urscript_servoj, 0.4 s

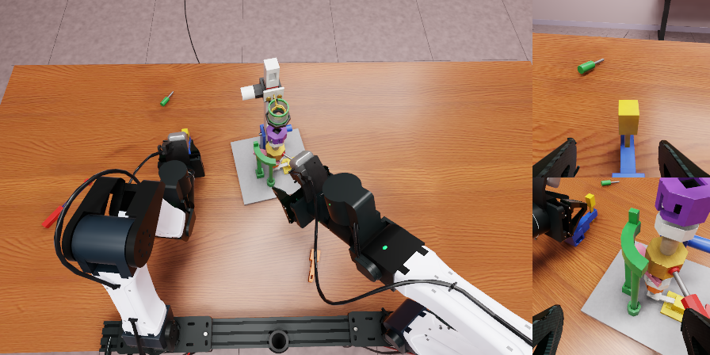R joints 39 67 38 -2 0 1, 288 -23 201, 68 53 -51, 61 -79 -2, 69. L joints -6 118 31 70 -14 -3, 444 240 74, 95 13 -28, 13 -99 -1, 50. Camera 58 35 795, 37 -1 -93, -2 -100 1
servoj([0.6772, 1.1679, 0.6669, -0.0370, -0.0052, 0.0255]) # right
rq_move(61) # right
servoj([-0.1111, 2.0601, 0.5357, 1.2239, -0.2388, -0.0580]) # left
rq_move(116) # left

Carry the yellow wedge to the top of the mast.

servoj([0.6623, 1.1515, 0.5999, 0.0172, -0.0642, -0.0170]) # right
servoj([-0.1282, 2.0631, 0.5545, 1.2153, -0.2495, -0.0690]) # left
rq_move(119) # left
